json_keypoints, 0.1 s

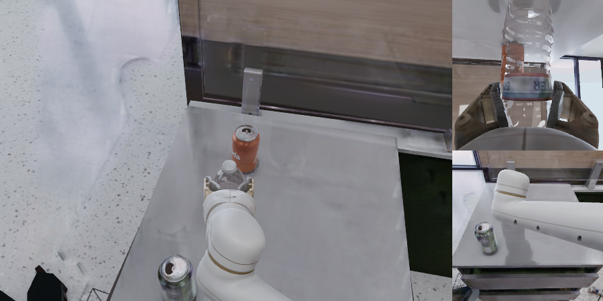R 640 92 130, 85 17 -49, -20 98 0, 66. Camera 162 5 803, 64 12 -76, 20 -98 1
{"arm": {"points": [538.0, 70.7, 189.6, 648.8, 49.5, 130.3, 631.7, 133.7, 130.4]}}

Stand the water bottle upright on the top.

{"arm": {"points": [537.5, 72.4, 180.5, 644.7, 68.1, 120.8, 634.1, 118.9, 120.7]}}
